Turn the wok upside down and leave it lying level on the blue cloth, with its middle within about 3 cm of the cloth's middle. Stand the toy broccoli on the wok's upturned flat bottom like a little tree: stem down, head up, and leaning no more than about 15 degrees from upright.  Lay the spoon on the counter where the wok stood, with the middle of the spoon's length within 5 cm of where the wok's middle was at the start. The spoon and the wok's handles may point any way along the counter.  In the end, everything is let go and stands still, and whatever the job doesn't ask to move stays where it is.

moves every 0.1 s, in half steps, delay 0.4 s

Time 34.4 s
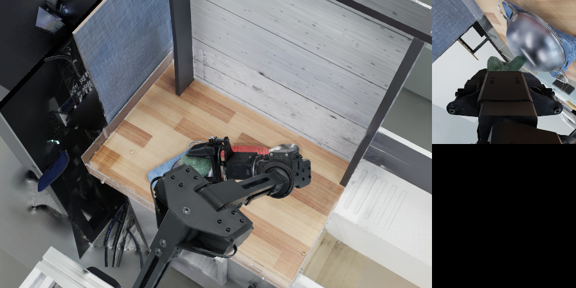C563 R490702337407532519489428568041

R498494502
R498496502
hold
hold
hold
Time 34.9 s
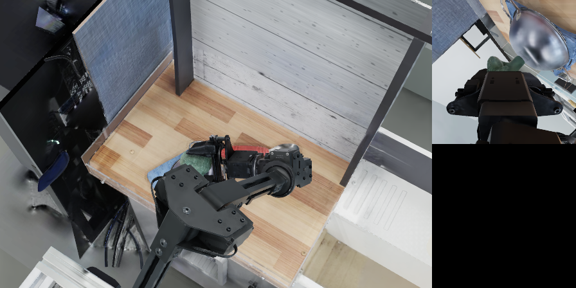C563 R490701337407531519490427568041

R496504496496498504500
R492508496494498506500
R492510494494498506500
R494514496496500502500
R496514500500500500500
R496514500
R496514498
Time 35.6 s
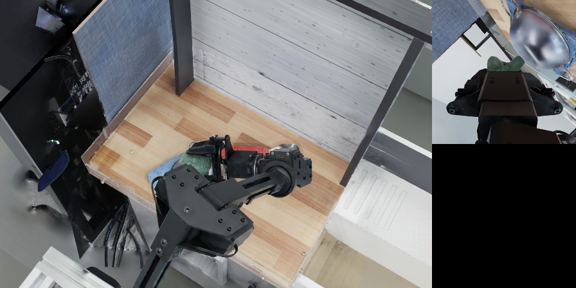C563 R490701337406529518491428569041

R498510500
R498508500
R496508498
R496508498
R498508500
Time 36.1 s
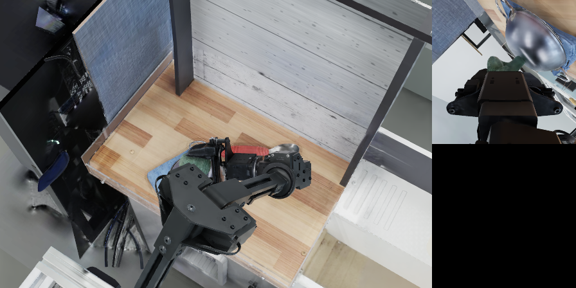C563 R490702337406528517492429570041

R498508500
R496504498
R498504498
R498504498
hold
R498502500498500500514
R498502500498498498510
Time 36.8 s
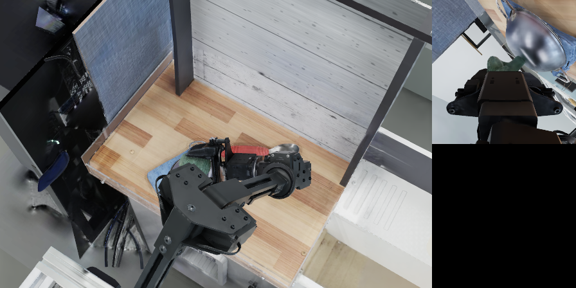C563 R490702337406528518492428569041

R498502500500498498507
hold
hold
hold
R518490497500500500500
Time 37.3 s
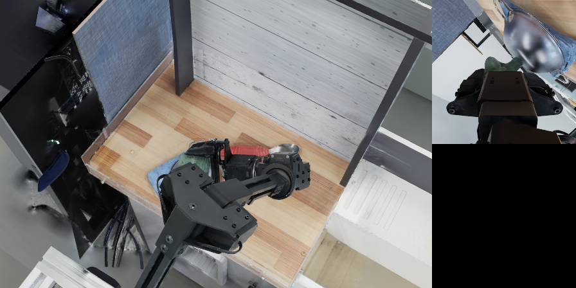C563 R490703336405527517492429570050

R534482494
R542482494
R542482492
R547462488
R551442487500504498500
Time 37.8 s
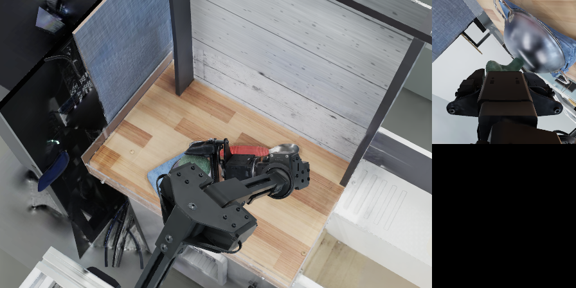C563 R490703337405527517491428569050

R548434490
R544430492
R530454493
R516478495
R508490496
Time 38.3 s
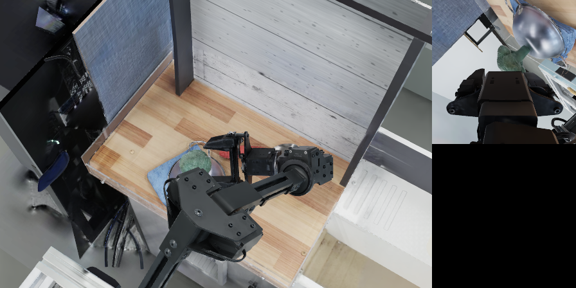C563 R498695336405527516492429570050

R508492496
R508492496
R508490496
R506492496
R506496498
hold
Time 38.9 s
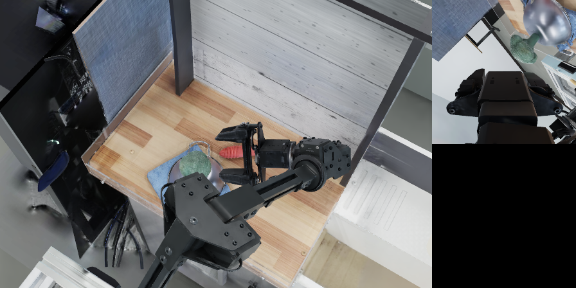C563 R501689336405528516491428569050

hold
hold
hold
hold
hold
